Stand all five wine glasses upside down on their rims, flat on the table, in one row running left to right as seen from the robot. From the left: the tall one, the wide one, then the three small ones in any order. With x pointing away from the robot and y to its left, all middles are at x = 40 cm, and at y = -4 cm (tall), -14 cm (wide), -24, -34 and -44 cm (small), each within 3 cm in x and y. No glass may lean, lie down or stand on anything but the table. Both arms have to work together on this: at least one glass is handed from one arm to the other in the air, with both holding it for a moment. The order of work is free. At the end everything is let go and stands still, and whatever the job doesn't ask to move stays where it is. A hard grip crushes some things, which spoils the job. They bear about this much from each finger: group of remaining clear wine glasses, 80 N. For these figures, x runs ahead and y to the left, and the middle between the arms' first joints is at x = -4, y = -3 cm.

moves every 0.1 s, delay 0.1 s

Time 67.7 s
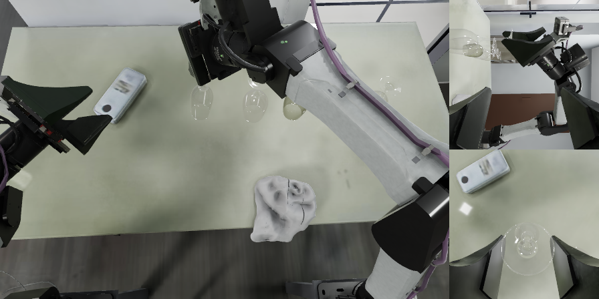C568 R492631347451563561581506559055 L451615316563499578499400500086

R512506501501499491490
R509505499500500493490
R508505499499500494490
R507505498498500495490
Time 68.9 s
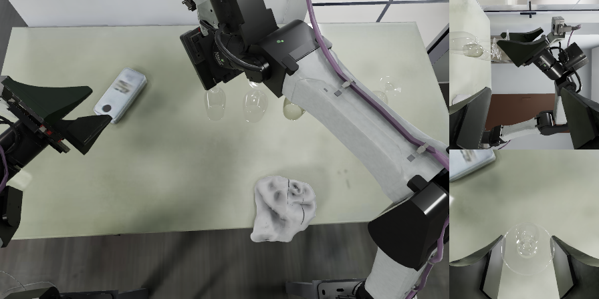C568 R495633347456566561580499560055 L451615316563499578499400500086

hold
R500504501
R500507501
R500511501
R500514502
R500517502
R500516502
R498513503
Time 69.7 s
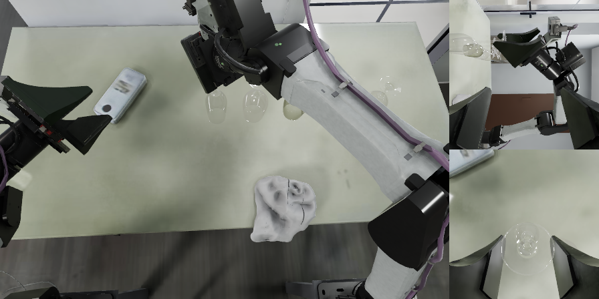C568 R496636346456568559580499560055 L451615316563499578499400500086

R498509503503500502490
R498504504503500503490
R499504504503500502490
R500503501
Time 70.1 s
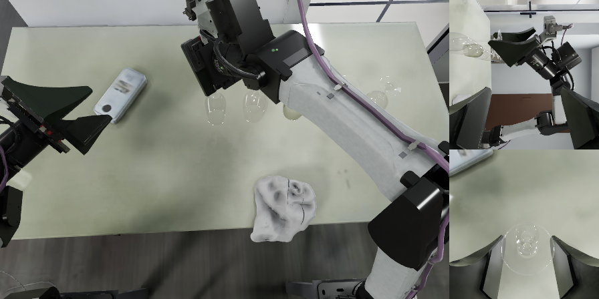C568 R495638347456566560580499560055 L451615316563499578499400500086

R500503500
R501504500
R501504500
R501504498
